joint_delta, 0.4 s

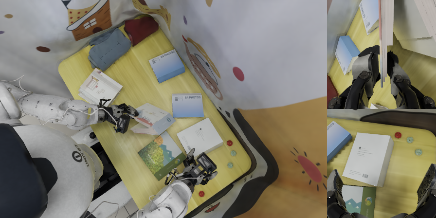R joints -89 -74 92 -127 -73 0 65, 454 -244 201, 80 13 -59, 16 -99 0, 120. L joints 106 -56 -56 -132 113 -5 -36, 314 83 147, 76 -40 -52, -65 -52 -55, 7. Camera 348 -95 1086, 9 13 -99, 84 -54 0

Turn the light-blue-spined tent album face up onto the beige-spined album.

L513437440476362510442493
